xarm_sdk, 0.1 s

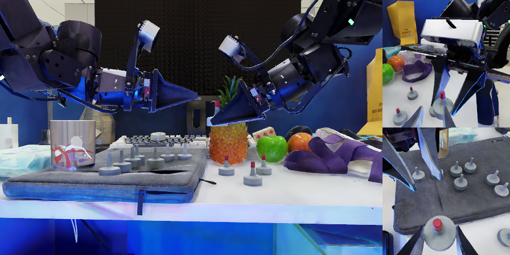R 420 -63 113, 28 83 -49, 95 -31 0, 32. L 422 -13 153, 19 -98 -8, -98 -19 2, 22. Camera -25 -14 116, 100 -1 -3, -1 -100 0
right.set_servo_cartesian([419.7, -62.8, 113.0, 179.7, -60.9, 72.0])
right.set_gripper_position(311)
left.set_servo_cartesian([422.1, -13.1, 152.6, 165.8, -85.5, -64.8])
left.set_gripper_position(209)

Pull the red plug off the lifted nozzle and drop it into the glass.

right.set_servo_cartesian([426.3, -53.7, 125.7, 181.6, -60.1, 70.8])
right.set_gripper_position(0)
left.set_servo_cartesian([422.3, -13.1, 152.7, 166.9, -85.6, -65.9])
left.set_gripper_position(215)
